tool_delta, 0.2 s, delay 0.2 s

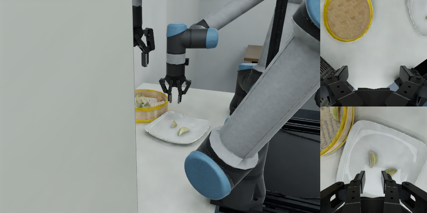R 64 416 1041, 0 100 0, 98 0 -21, 28. L -83 191 715, 0 100 -2, 86 1 51, 85. Camera 557, 0 40 92, 100 -1 0

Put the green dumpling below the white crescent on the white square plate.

done
